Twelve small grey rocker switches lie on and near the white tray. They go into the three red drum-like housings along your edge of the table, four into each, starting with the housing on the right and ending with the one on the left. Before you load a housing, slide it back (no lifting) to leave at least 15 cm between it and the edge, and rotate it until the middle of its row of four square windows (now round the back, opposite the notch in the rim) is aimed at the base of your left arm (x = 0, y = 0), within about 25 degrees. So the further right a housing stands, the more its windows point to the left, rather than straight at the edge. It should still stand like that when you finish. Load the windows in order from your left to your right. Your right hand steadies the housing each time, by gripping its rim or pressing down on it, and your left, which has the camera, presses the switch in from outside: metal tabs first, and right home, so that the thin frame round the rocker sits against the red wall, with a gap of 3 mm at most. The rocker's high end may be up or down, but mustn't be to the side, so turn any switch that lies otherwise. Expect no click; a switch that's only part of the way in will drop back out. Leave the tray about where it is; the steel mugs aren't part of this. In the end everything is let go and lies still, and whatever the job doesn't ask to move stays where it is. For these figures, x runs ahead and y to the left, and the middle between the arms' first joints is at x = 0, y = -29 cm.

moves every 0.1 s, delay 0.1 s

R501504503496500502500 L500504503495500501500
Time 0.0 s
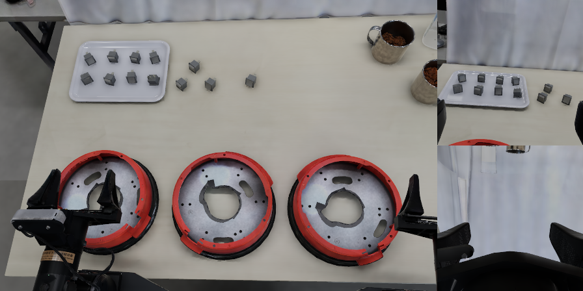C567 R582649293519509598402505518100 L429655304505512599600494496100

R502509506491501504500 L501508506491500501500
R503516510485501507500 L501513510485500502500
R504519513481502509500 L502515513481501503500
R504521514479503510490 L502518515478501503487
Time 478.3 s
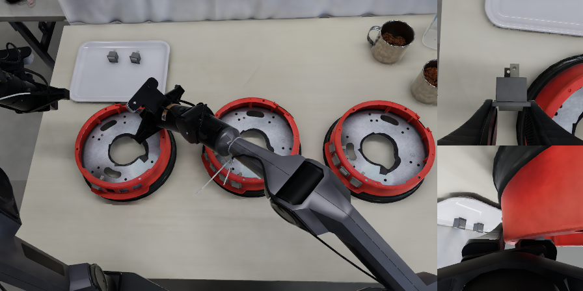C567 R440697356436560547441500420013 L395676348504595530600495502024

R502518497 L511497462504508499500
R502518497 L508497473503505499500
R502518497 L510499474504505499500
R502518497 L512501470504505499500
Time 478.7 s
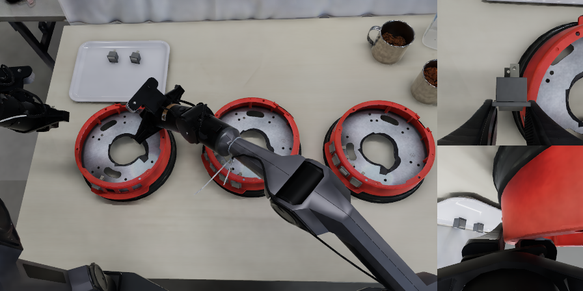C567 R440697356436560547441500420013 L398675337507595531600494495024

R502518497 L515503463504507499500
R502518497 L511502474503505499500
R502518497 L512504475504505499500
R502518497 L514506471505505500500
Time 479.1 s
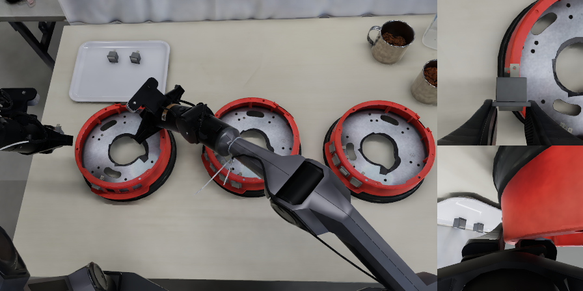C567 R440697356436560547441500420013 L402676327510594533599494487024

R502518497 L517508465505506500500
R502518497 L512506475504504500500
R502518497 L513508477504504500500
R502518497 L515511474504504500500
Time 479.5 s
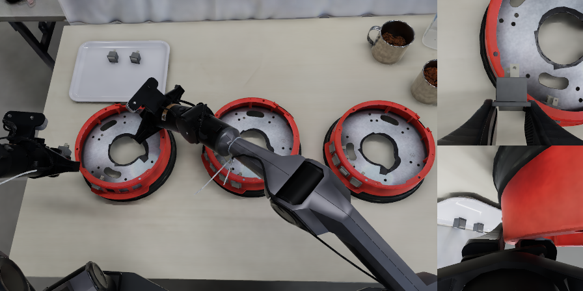C567 R440697356436560547441500420013 L407679316512592536598495481024

R502518497 L519514468505505500500
R502518497 L515510477504504500500
R502518497 L515513479504503500500
R502518497 L517517478505503501500
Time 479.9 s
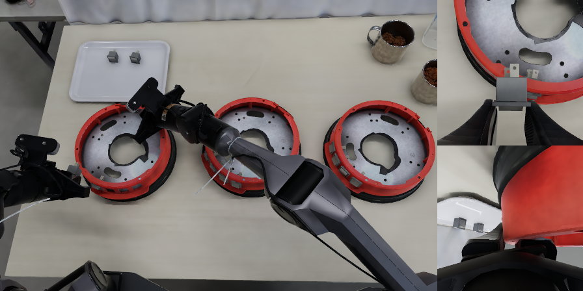C567 R440697356436560547441500420013 L412682307514591539597496475024

R502518497 L520521473505504501500
R502518497 L515515481504503500500
R502518497 L514517484504503500500
R502518497 L513518485504502501500
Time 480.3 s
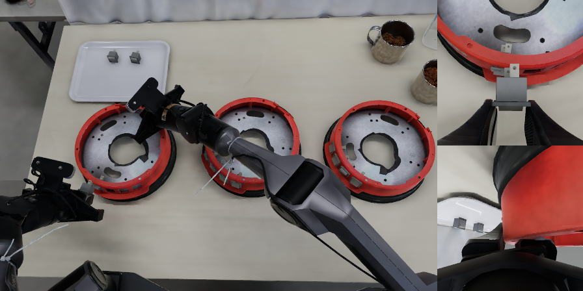C567 R440697356436560547441500420013 L418688300515590542596498471024

R502518497 L512517487504502501500
R502518497 L509517492
R502518497 L506517496
R502518497 L504517498
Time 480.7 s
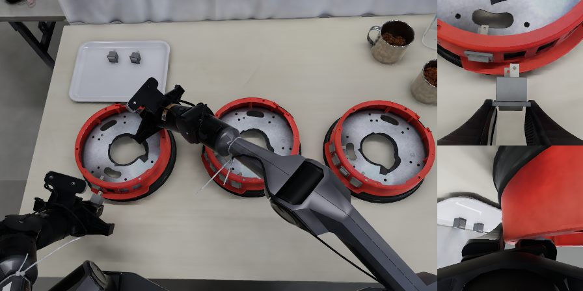C567 R440697356436560547441500420013 L421694296514588545595501468024

R502518497 L504515498501500500500
R502518497 L504511498
R502518497 L503510500
R502518497 L504510501
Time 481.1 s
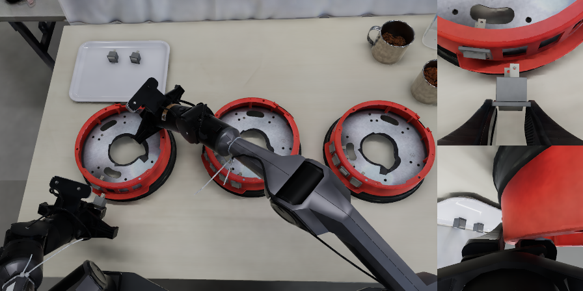C567 R440697356436560547441500420013 L421697296513588547595503468024

R502518497 L504511502498499499500
R502518497 L504510501
R502518497 L504508502
R502518497 L504506503
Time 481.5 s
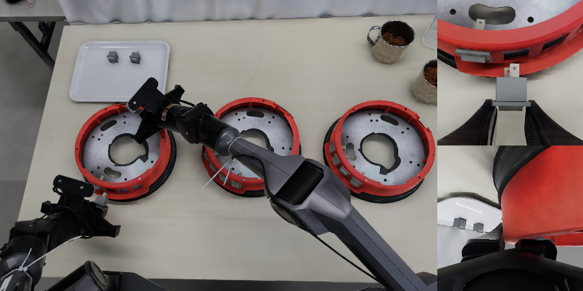C567 R440697356436560547441500420013 L421699297512588546595504469024

R502518497 L504504502
R502518497 L503503501
R502518497 L503503500
R502518497 L502502500
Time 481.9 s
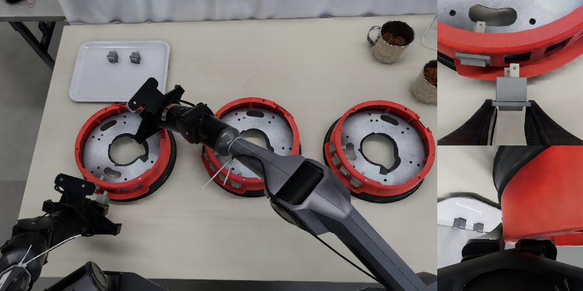C567 R440697356436560547441500420013 L422700298512588546595504468024

R502518497 L502502500
R502518497 L503502499
R502518497 L502501500
R502518497
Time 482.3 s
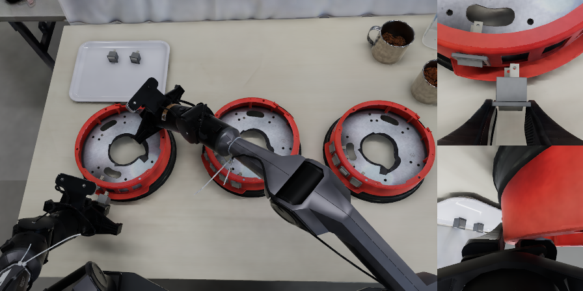C567 R440697356436560547441500420013 L422700298513588545595503468024

R502518497
R502518497
R502518497
R502518497
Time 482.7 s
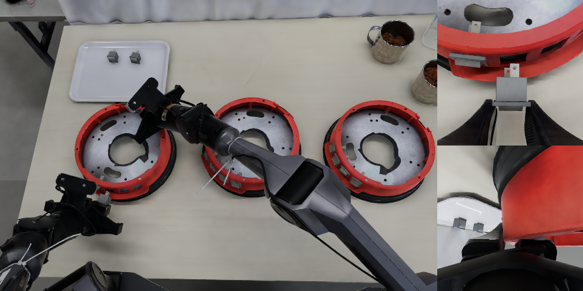C567 R440697356436560547441500420013 L422700298513588545595502469024

R502518497
R502518497 L500501501501500500500
R502518497 L501502501502500500500
R502518497 L501502502
R502518497 L501502501
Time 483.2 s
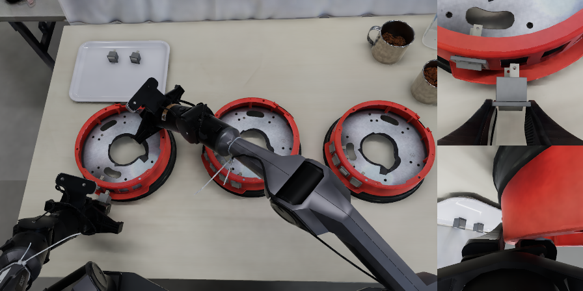C567 R440697356436560547441500420013 L422700299513587547595502470024

R502518497 L501501502
R502518497 L501501502
R502518497 L502501503
R502518497 L501500504
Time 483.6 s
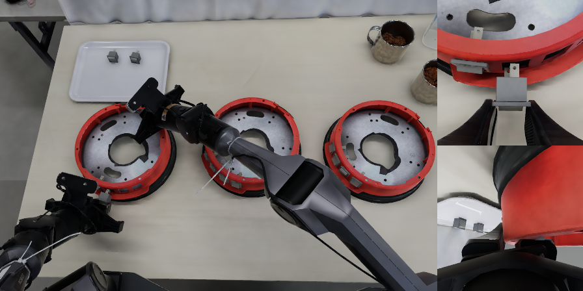C567 R440697356436560547441500420013 L423701299513588546595503469024

R502518497 L501500505
R502518497 L501500505
R502518497 L500500504
R502519497 L499499503
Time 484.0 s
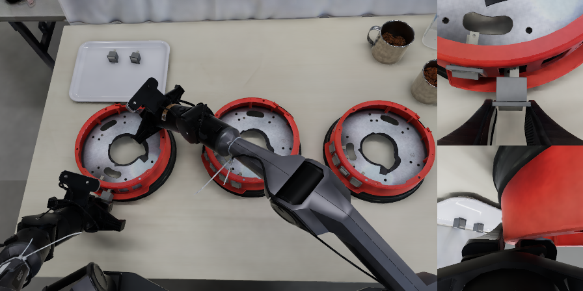C567 R440697356436560547441500420013 L423701300513588546595502469024

R502518497 L499499502
R502518497 L499499502
R502518497 L499499502
R502518497
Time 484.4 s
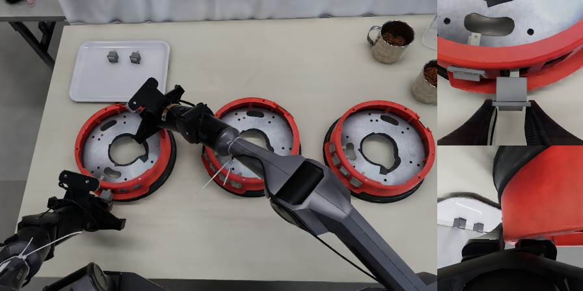C567 R440697356436560547441500420013 L423701301513588547595502470024

R502518497
R502518497
R502518497
R502518497
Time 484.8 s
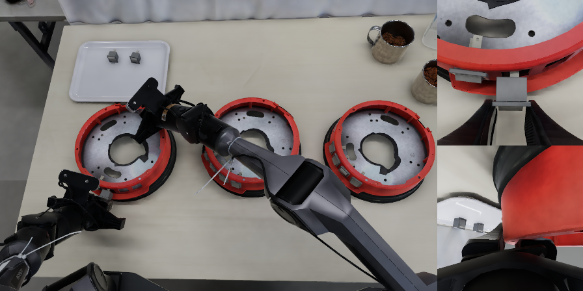C567 R440697356436560547441500420013 L423701301513588547595503470024

R502518497
R502518497
R502518497
R502518497 L501500500500500498500
R502518497 L502500499500501497500
R502518497 L503500499
R502518497 L503500500
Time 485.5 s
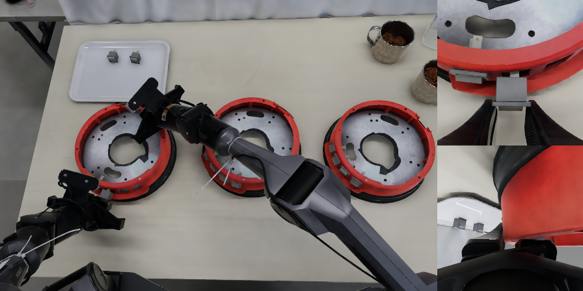C567 R440697356436560547441500420013 L423701301514587547595502469024

R502518497 L503500500
R502518497 L503500501
R502518497 L502499501
R502518497
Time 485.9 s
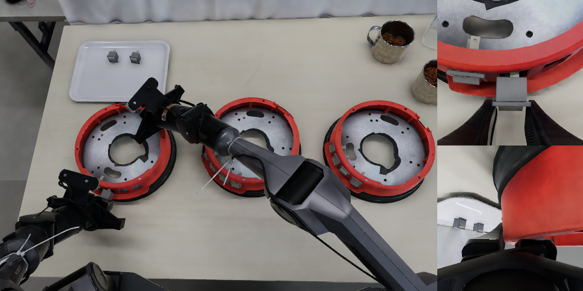C567 R440697356436560547441500420013 L423701301514587547595501469024

R502518497 L501499501
R502518497 L500500500
R502518497 L500500501
R502518497 L499499501
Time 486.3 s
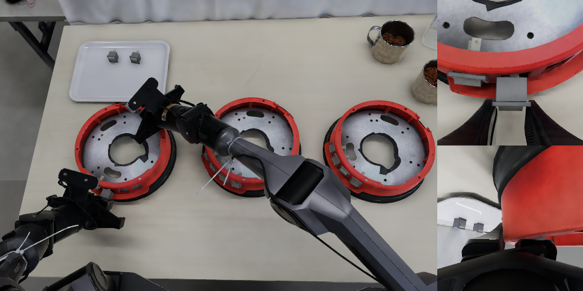C567 R440697356436560547441500420013 L423701301515587546595500469024

R502518497 L499499501
R502518497 L499498502
R502518497 L499499503
R502518497 L500499503
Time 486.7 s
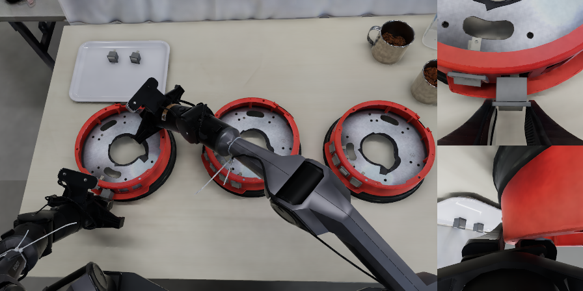C567 R440697356436560547441500420013 L423701301516588546595499468024

R502518497 L501499504
R502518497 L501499505
R502519497 L502499505
R501519496 L503499506
